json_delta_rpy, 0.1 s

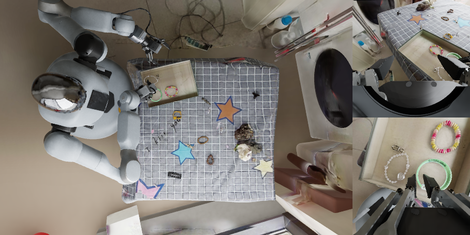R 281 157 22, 26 32 -91, 77 -64 -1, 19. L 295 335 156, 79 -20 -59, -25 -97 -1, 98. Camera 365 46 1979, 5 1 -100, 94 33 5

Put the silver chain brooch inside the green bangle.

{"right": {"position": {"x": 5.8, "y": -17.5, "z": 12.5}, "rotation": {"roll": 0.2, "pitch": -0.2, "yaw": -1.6}, "grip": 0.28}}
